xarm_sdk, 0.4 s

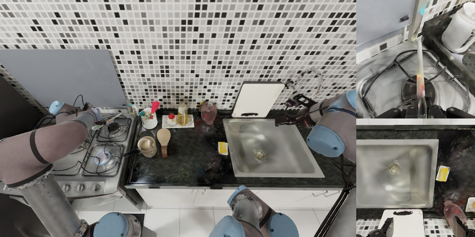R 373 -397 451, 45 0 -89, 0 100 1, 87. L 624 604 120, 30 -44 -84, -62 -76 18, 13. Camera -49 71 1006, 63 1 -78, 1 -100 0
right.set_servo_cartesian([373.4, -396.6, 451.3, 179.6, 26.7, 179.7])
right.set_gripper_position(847)
left.set_servo_cartesian([624.0, 603.9, 120.4, 168.2, -30.5, -33.2])
left.set_gripper_position(121)

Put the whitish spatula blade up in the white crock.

right.set_gripper_position(848)
left.set_servo_cartesian([631.7, 565.7, 168.5, 156.0, -18.9, -8.7])
left.set_gripper_position(0)
